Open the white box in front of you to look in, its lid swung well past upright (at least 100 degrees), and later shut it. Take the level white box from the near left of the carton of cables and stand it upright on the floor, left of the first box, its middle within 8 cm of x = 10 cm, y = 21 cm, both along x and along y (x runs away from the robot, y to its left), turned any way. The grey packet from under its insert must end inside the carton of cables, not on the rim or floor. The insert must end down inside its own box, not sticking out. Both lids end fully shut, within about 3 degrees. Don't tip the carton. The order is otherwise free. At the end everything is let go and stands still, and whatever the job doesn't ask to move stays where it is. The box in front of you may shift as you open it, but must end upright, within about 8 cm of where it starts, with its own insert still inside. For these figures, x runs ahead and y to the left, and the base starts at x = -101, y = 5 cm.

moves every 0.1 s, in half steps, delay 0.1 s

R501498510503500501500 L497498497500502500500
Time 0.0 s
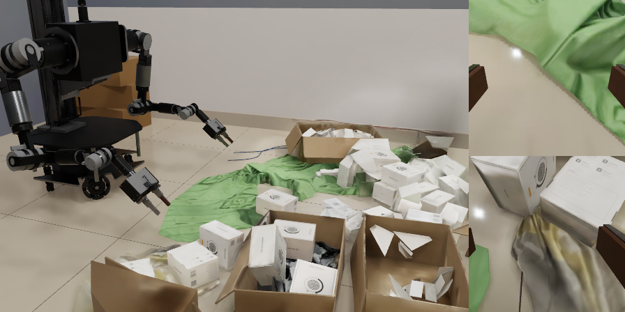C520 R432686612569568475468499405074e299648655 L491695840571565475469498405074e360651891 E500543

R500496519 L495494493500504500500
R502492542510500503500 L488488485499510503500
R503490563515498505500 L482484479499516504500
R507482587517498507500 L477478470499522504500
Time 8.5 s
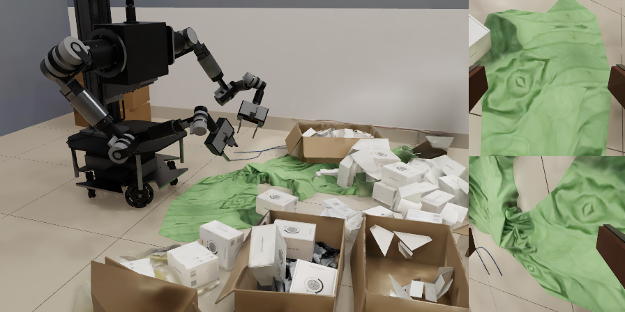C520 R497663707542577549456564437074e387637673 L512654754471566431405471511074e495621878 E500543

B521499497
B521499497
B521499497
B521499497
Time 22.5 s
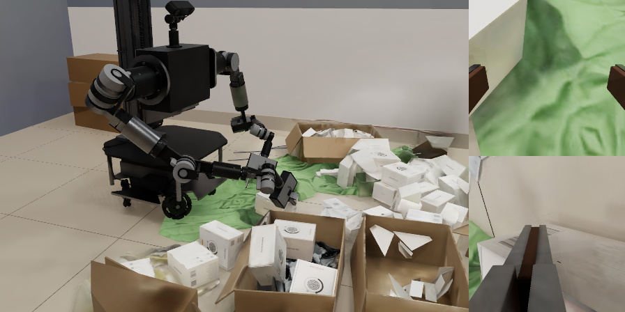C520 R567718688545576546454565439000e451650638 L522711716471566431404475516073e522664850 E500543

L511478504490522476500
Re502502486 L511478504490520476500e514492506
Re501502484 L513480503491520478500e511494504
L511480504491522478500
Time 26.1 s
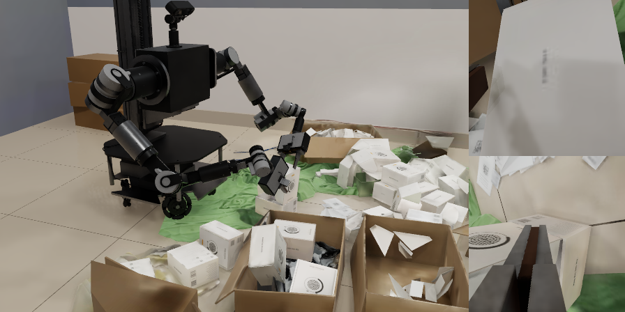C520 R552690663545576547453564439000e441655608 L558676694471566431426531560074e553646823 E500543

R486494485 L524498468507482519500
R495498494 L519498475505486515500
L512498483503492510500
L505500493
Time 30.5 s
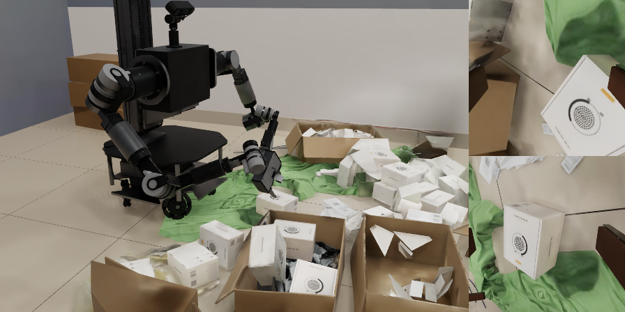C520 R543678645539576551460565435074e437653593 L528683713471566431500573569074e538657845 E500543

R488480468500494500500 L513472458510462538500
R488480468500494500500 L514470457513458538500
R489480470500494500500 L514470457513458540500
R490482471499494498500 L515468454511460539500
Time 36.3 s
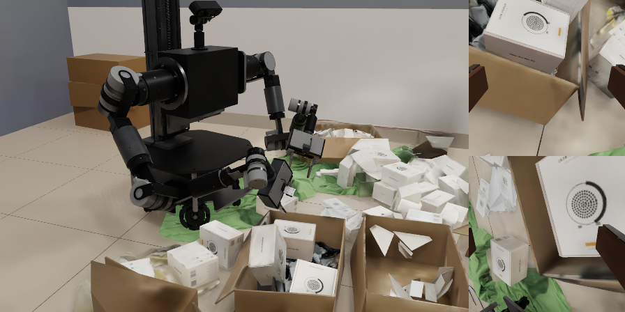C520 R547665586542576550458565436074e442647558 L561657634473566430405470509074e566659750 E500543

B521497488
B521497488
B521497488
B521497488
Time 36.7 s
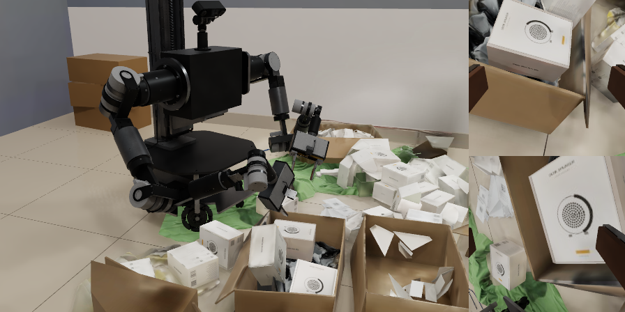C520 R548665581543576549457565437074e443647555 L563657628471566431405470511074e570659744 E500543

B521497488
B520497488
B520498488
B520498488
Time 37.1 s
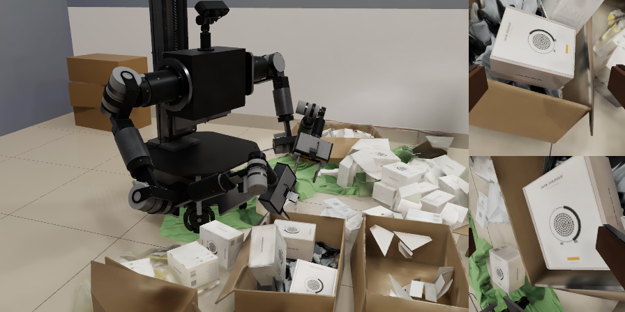C520 R549665575544576548455565438074e443647552 L565657623470566431405470513074e575659738 E500543

B521498488
B521497489
B521497489
B521497488
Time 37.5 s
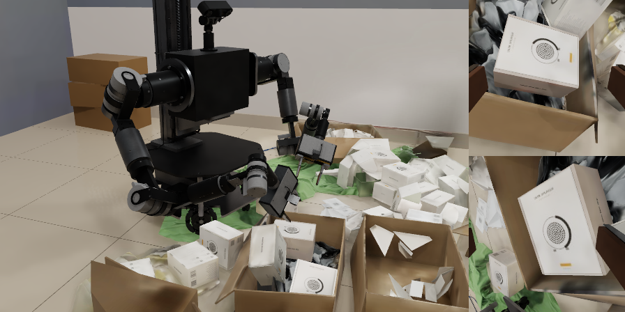C520 R549665570545576547454565439074e443647549 L567657617468566432406470515074e579659732 E500543

B521498488
B516498491
B511499494
B506499497
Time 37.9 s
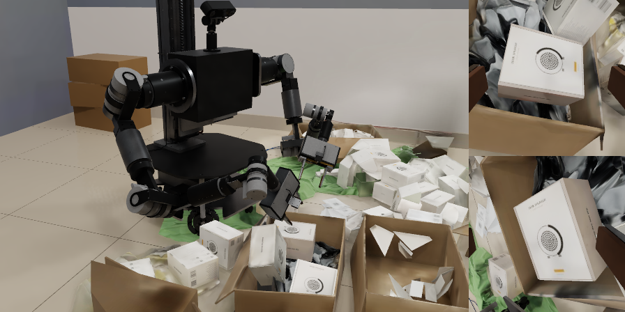C520 R550665565546576546453565440074e443647546 L569657612467566433406470517074e583659727 E500543

hold
hold
hold
hold
R507504502500500500460 L490506498
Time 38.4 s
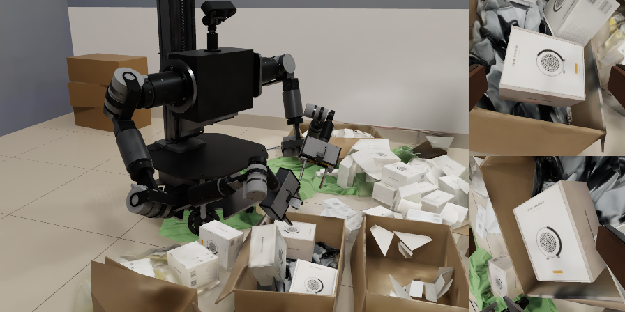C520 R550665565546576546453565440074e444647546 L569657611467566433406470517074e584659726 E500543

R512508505500500500460 L483510496500502500500
R525518513500500500460 L465520491500504500500e505502506
R537524518500500500466 L448530487499506498500e502504506
R551534525500500500482 L430542484500508497500
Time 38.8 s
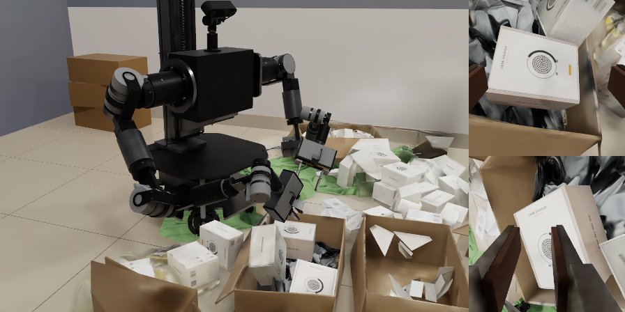C520 R554668566546576546452565440009e446647548 L563660609465566433406471520074e582660726 E500543

R563542532 L413550480500508497500
R574548539 L404556475500510497500
R578552540500502503500 L399558477499510498500e463510495
R574548539e559492552 L402556477499508498500e463510495
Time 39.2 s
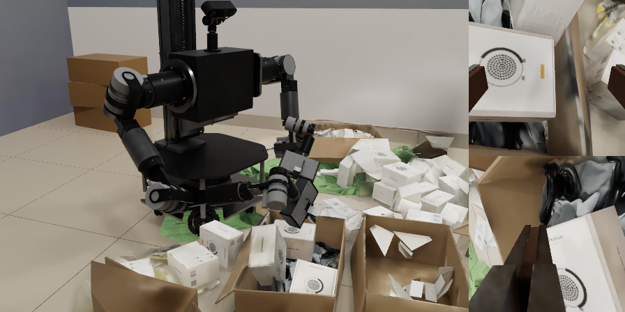C520 R569677573546576545452565441000e455646554 L544671604462566435407473526074e575662725 E500543

R538524522e533498535 L448532490e492502494
R508504509e505502509 L489506499e526494499
R529520515 L461524489500504497500
R529520515e520494517 L461524489e493500492
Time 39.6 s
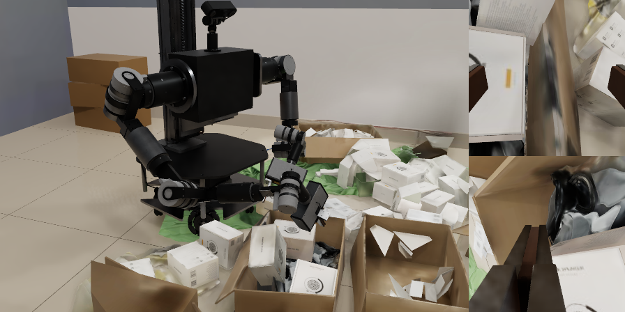C520 R577683577546577545451564441000e463644560 L533677601461566436408474529074e574662725 E500543

R526516514 L464522492499504498500
R518512508e512498511 L476516494e497500497
R522514513 L468518494500504500500
R518512508e512498511 L476514494e503496492
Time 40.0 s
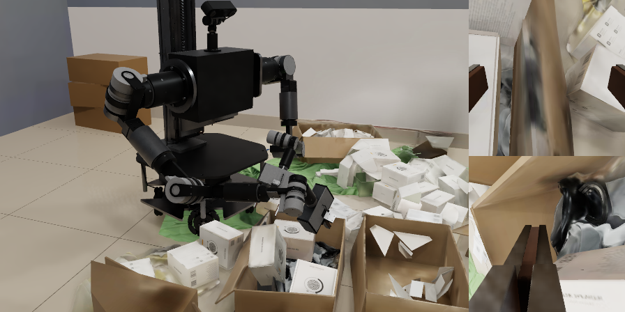C520 R582686580546577545451564441000e467642563 L526681599460566437408475531074e572662723 E500543

R510506505 L485510498
R507504502e501502504 L493506498e503500497
R508506503500502500500 L490506498e485504498
R505504503 L493506498
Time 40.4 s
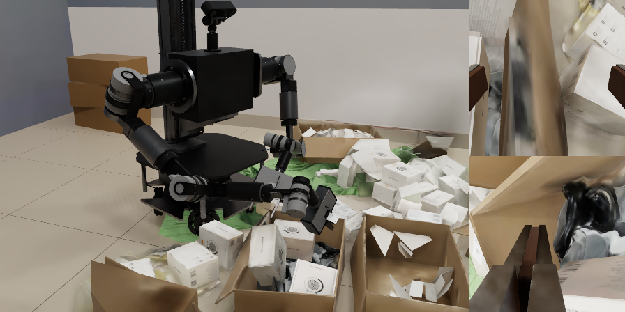C520 R585687581546577545451564441000e469641565 L522683599460566437409475532074e572662722 E500543

L496502498
L500502500
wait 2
L500508500
L500516500
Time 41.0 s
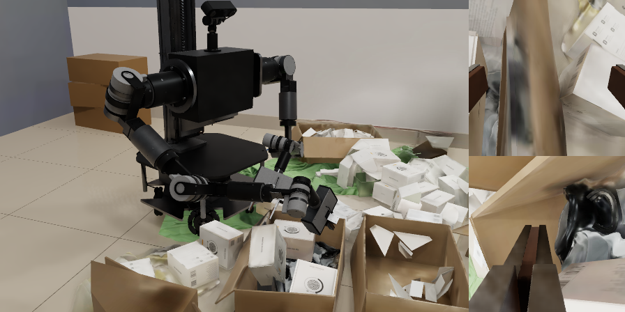C520 R585688581546577545451564441000e469641565 L522683598459566437409475532074e571662722 E500543

L500524500
Re500502500 L500516500e515498502
L500518500500502500500
L503524500
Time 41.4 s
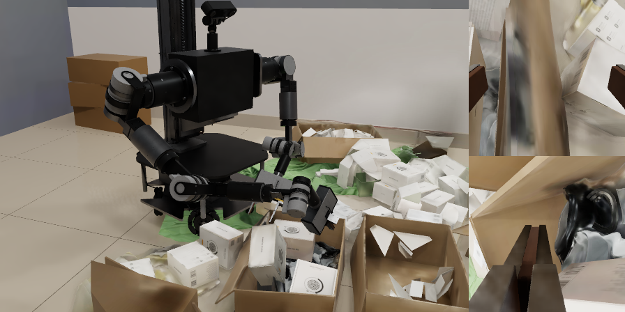C520 R585688581546577545450564441000e469641565 L522687598459566437409475533074e572663723 E500543

L501526502e483510507
L510514499e488506505
L517504495
L529502493
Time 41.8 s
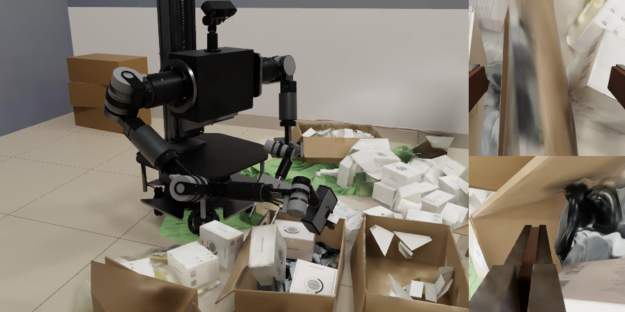C520 R585688581546577545450564441000e469641565 L523690598459566437409475533074e571663724 E500543

L535502491e492502499
L529502493e480504499
L517500495
L509502498
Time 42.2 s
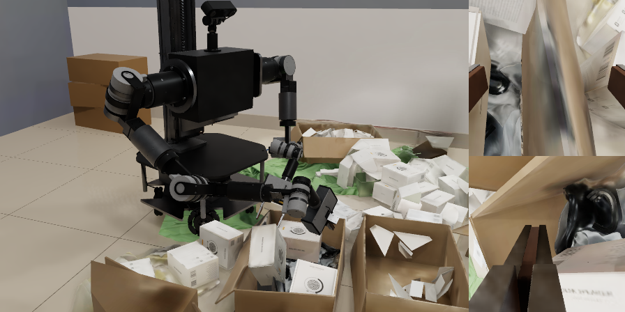C520 R585688581546577545450564441000e469641565 L529690597459566437409475533074e571663724 E500543

hold
hold
hold
Re500502500 Le514496498
R500508500 L494502502
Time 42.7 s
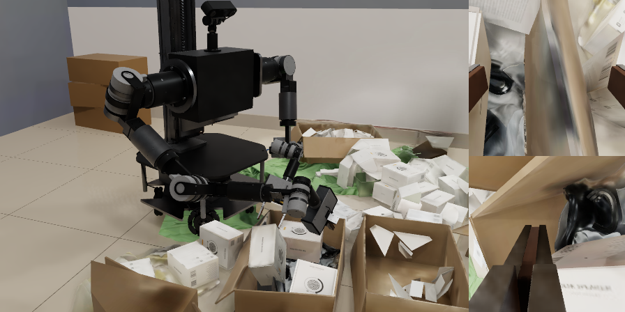C520 R585688581546577545450564441000e469642565 L530691596459566437409475533074e571663724 E500543

R498516501 L488504505
R498510501e497506505 L491502502e500502503
R497520503 L497506503501490502500e488508508
R497518503e497508505 L500506503501490502500e501504507
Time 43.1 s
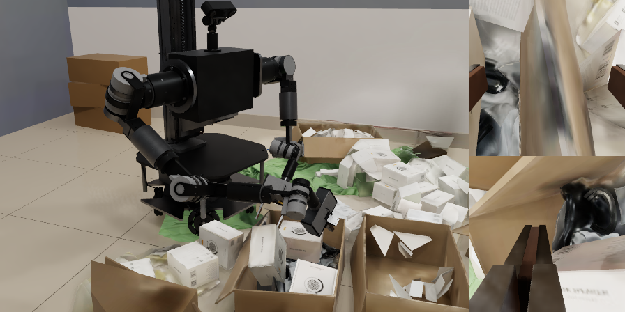C520 R585690582546577545450564441000e469642566 L529691597460566437408475531074e572663724 E500543

R497522503 L495510504501490502500
R500516503e497506505 L500508500501492502500e504502505
R498506501e497504503 L496502501e527494497
R497518503 L500508503501492502500
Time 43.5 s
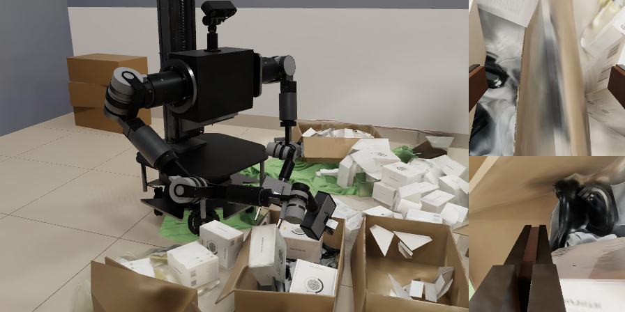C520 R585693582546577545450564441000e468643567 L528692597463566435407473526074e572664726 E500543

R497516503e495508504 L501508502501492502500e500504506
R497520503 L497510503501488504500
R494520502 L503512503503486503500
R494510502e493508504 L497508503501494502500e501504504
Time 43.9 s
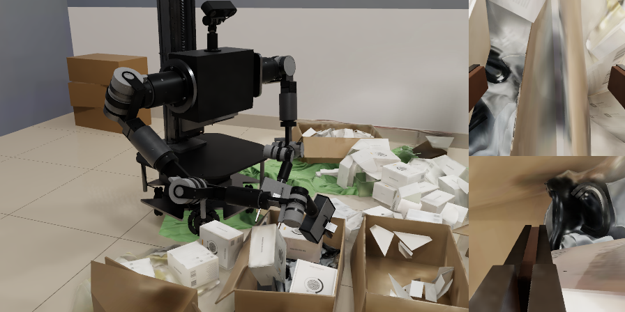C520 R584697582546577545450564441000e468644568 L528694598467567433406472518074e572665728 E500543

R494508502 L500504500500494503500
R493506504 L510504499
R491504502 L509502498
R496502501 L506502498
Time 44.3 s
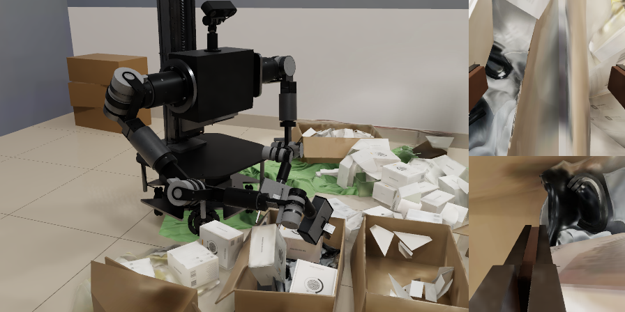C520 R583698583546577545451564441000e466646569 L529695598468566432406470514074e571665729 E500543

Le484504500
Le484506500
hold
hold
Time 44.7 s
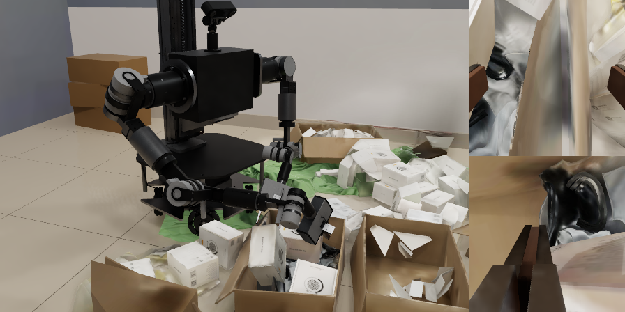C520 R583698583547576545451564441000e466646569 L529695598468566432406470515074e570666729 E500543

R497502500 L503500503
R496502498 L504500505
R495502494 L508502509
R495502491 L509502513
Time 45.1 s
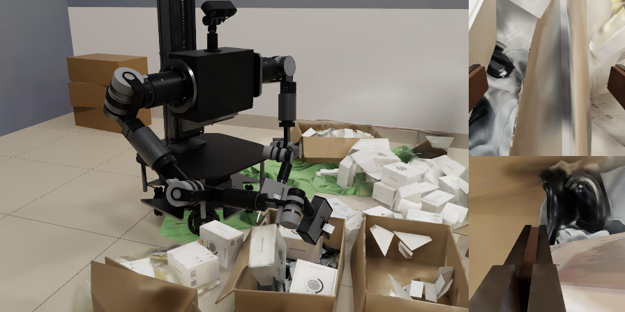C520 R582698583547576544451564441000e466646568 L529695599468566432406470515074e570666730 E500543

R492502491500496500500 L510502515502496499500
R489502491500492500500 L509500516502492499500e475514520
R489502491500492500500 L509500513500492500500e459518523
R491502492500494500500 L508502512500494500500
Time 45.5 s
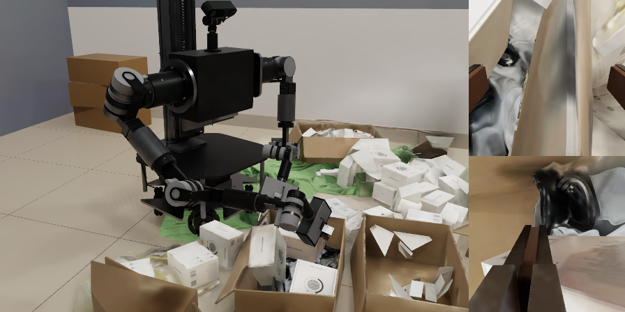C520 R581698581545576546453564440000e465646567 L531695602471567432405470511073e568668733 E500543

R493502495 L505502509
R496502498500496500500 L507500505499496498500
R497502500 L505500503
hold
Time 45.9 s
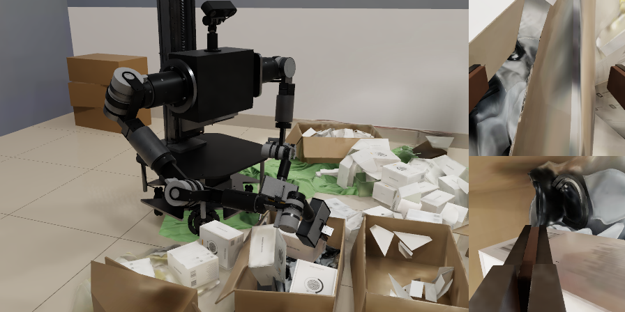C520 R580698579544576547455564438000e466645566 L532695604473567431405470508073e564669735 E500543

hold
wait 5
Re498502501 Le517498498
L502496496500496500500
L502494496500492500500
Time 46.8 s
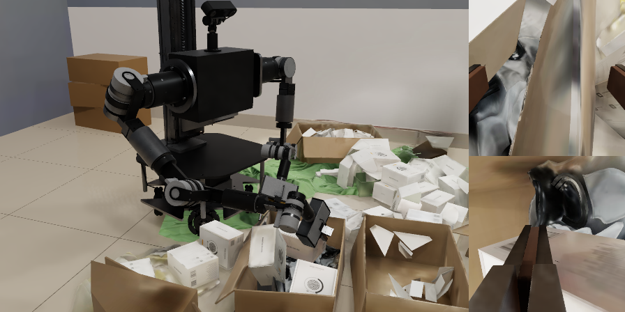C520 R580698579544576547455564438000e466645566 L532695604474567430405470507073e565669736 E500543

L502484499498498494500
L501476502496506490500
L504474502493514483500
L507478505491518478500
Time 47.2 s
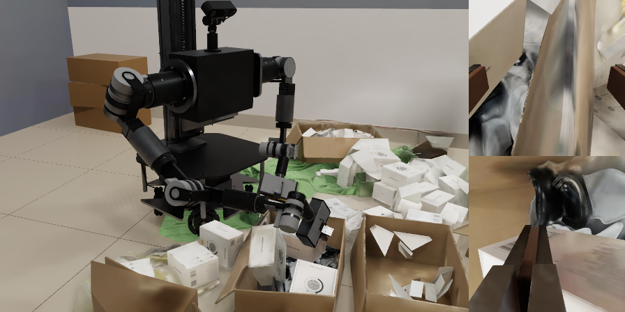C520 R580698579544576547455564438000e466645566 L532691604476567429403476509073e565669735 E500543

L510480505493520477500e494502500
L511478504493522477500e482504500
L508478503491520478500
L508478503491520478500
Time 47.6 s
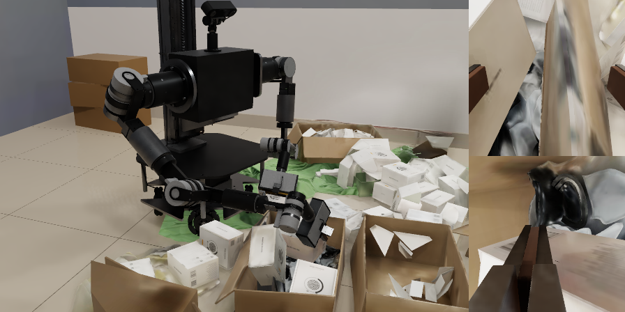C520 R580698579544576547455564438000e466645566 L533687605477567429404494526073e566669734 E500543

L508478503491522478500e500500497
L510478502492522475500e486502496
L510478502493520477500
L513478502491520478500
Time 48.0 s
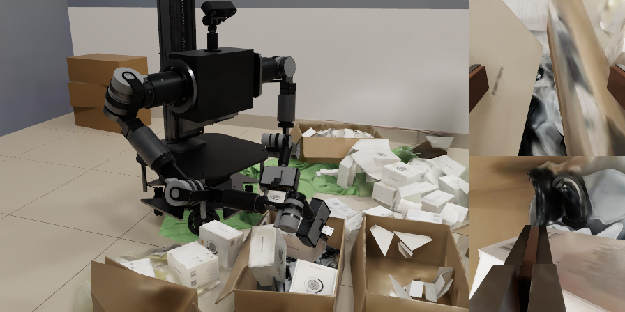C520 R580698579544576547455564438000e466645566 L535682606476567429410512541073e568668733 E500543

L516480500491522478500e502498496
L518482500493522477500e489502494
L516480497491520478500
L520482496493520477500
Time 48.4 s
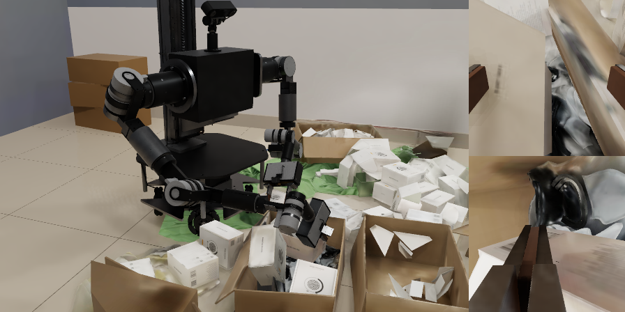C520 R580698579544576547455564438000e466645566 L538677606476566429422530555073e571667732 E500543

Re501504510 L523484496493520477500e511494491
Re502506511 L526482496493520477500e498498494
L524484494491520478500
L526484493491520478500
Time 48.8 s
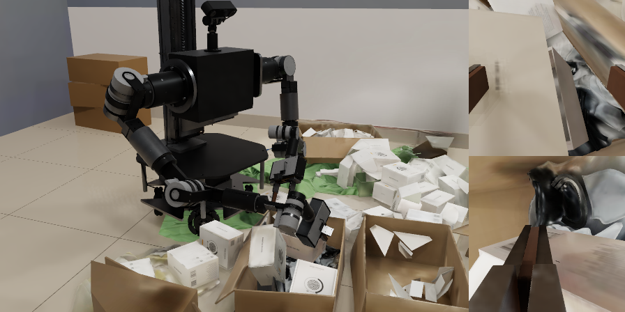C520 R580698579544576547455564438000e466645567 L542673605476566429439546564073e576664730 E500543

L529486493493520477500e516492491
L529486491493522477500e505494490
L526488490494520481500
L528488489494518481500
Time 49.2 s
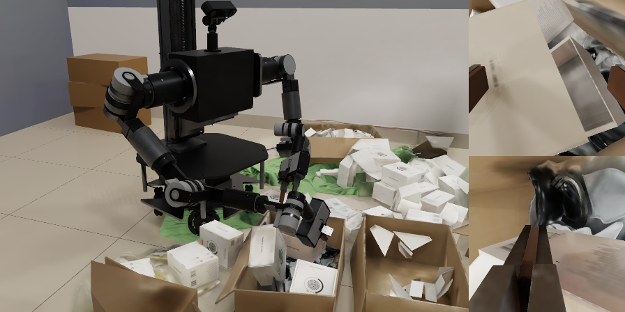C520 R580698579544576547455564438000e466645567 L548670603475566429459559569074e581662728 E500543

L525484489497510487500e501494486
L525480486499504493500e483500483
R498496494 L521476481500498503500
R495488488 L524472476502492509500
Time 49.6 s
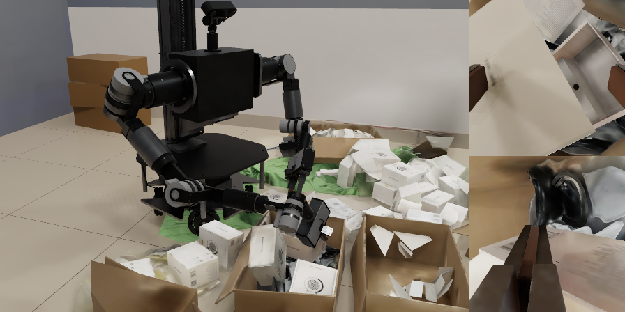C520 R579698579544576548455564438000e466645567 L553666601476567429469563571074e583659724 E500543

R492470473 L523474475505486514500
R487456458 L523476475505482517500
R482440444 L521480476506482519500
R480428435 L520484477506482519500
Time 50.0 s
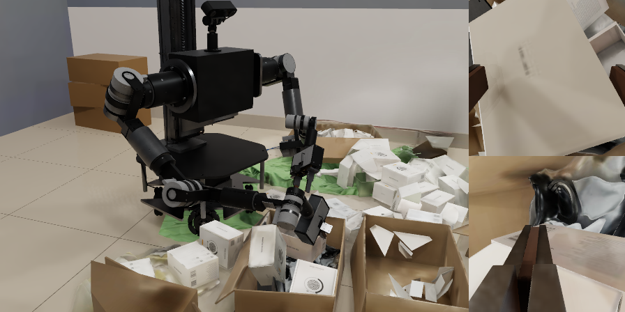C520 R577690573543576548455564438000e465644563 L559661596477567429454557569074e582656719 E500543

R483432438 L523484475506482519500
R484440442 L526484472506480522500e527476479
R485450462e500488484 L526486469507478523500e539470481
R487458479e500496494 L532490469507480520500
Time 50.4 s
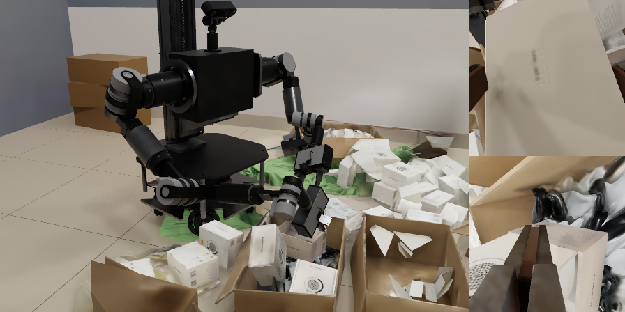C520 R572677561543577548455564438000e464639555 L564658590476566429436544563074e583653714 E500543

R480460504 L533490468506480522500
R472456522 L532492467507478523500e527472479
R467456532 L533496465508478525500e538466480
R464452537497496497500 L541498464509478522500
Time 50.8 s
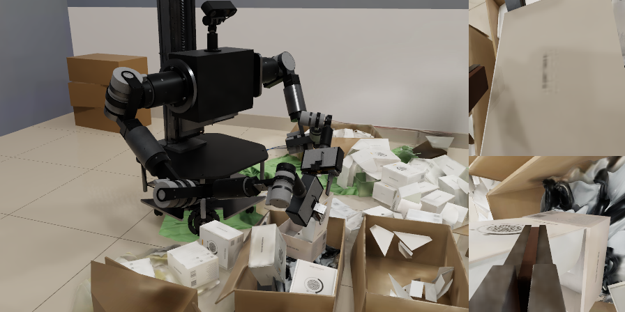C520 R567667563543576548455564438000e462640554 L571656583476566429420528553074e587647709 E500543

R473462529495490494500 L541502462509478522500
R482474521493484492500 L539506460507478523500e527466479
R489488515491476489500 L542512460507478523500e539462484
R495496510487468485500 L549520459509478522500
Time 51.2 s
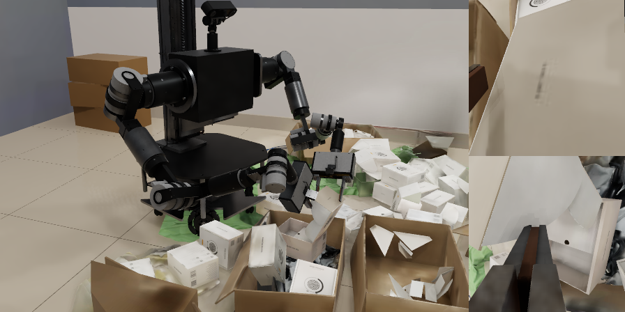C520 R562660569542576549464563431000e460642554 L579657574477566429408510539074e591640704 E500543

R498502507483460483500e511492501 L547526459507480520500
R498504507480454480500e514490501 L541530462506484519500e521464482
R499504508480452477500 L535530470505486514500e531464486
R501504507480452477500 L533532477505488512500
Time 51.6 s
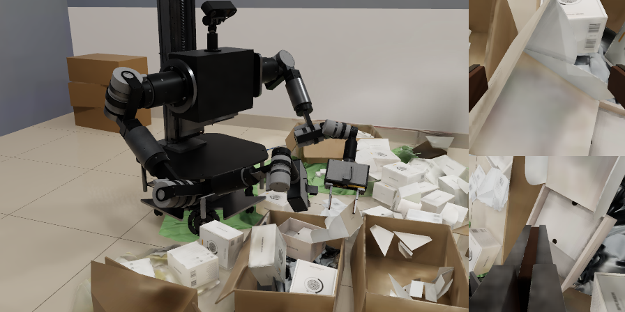C520 R561660571537578551498556417000e462640554 L589663565476566429404494526074e594633699 E500543

R501504507479450479500 L529532475505488512500
R500506506479450479500 L527528476504490510500
R501504507480450477500 L524516485501494507500e523468490
R499504508480450477500 L520504490501496504500e530468495
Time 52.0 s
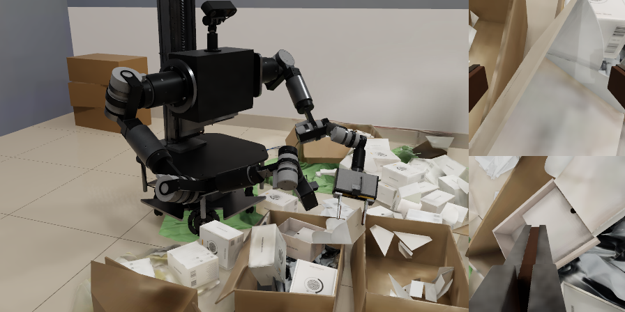C520 R561661572530580552540539417000e464636551 L595669560477566429403485518074e596628696 E500543

R498504507479454479500e514494507 L517484507
R500506506480456480500e514496509 L506464516
R501504507485464483500 L507454523
R501502504488472486500 L507446526e544492525
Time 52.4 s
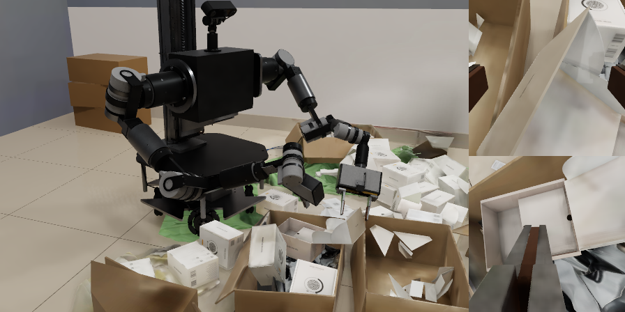C520 R561662574526583549571518432000e467634552 L598664562477566429403484517074e601625697 E500543

R500502503492480491500 L504460520e540486521
R501502502496488495500 L506476513
R500502500497494497500e506504510 L502488506
R500500500e505506512
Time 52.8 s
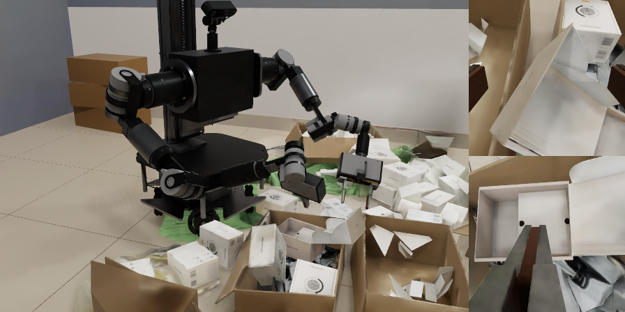C520 R561662574524584548580510441000e467633551 L599656566477566429403484517074e607623701 E500543

hold
hold
hold
R500502500500500500540 L494506505500502497460
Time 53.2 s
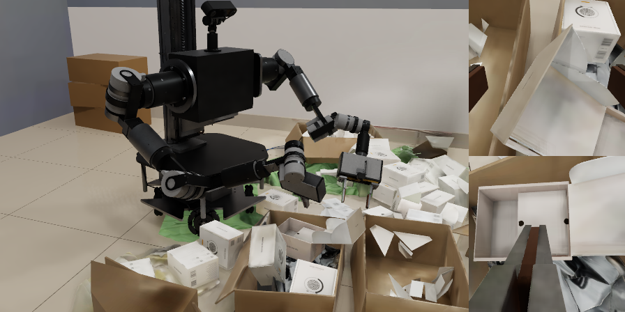C520 R561662574524584548581510442000e468634553 L599656566477566429403484517074e607623701 E500543

R500502500500500500540 L488510513502506493460
R501504502500500500540 L474518528504512486460
R500504503500500500527 L462524539504516480465
R500506503500500500514 L445536556506522473480
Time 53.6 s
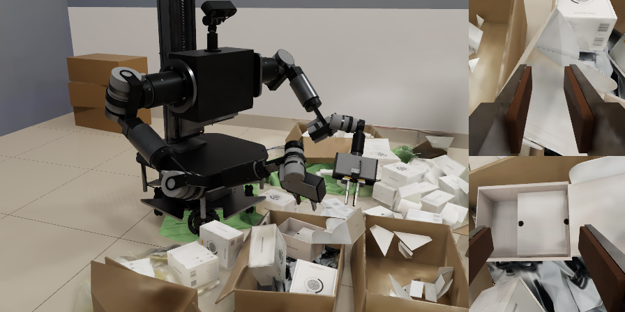C520 R561662575524584548581510442058e468634553 L594658570478569432403491523010e608625704 E500543

R500508503e506510519 L436542570506526468500
R500510503e506512522 L432544574506528465500
R500510506 L426548576508530464500e466560525
R500512506 L433546567506528468500e449568518
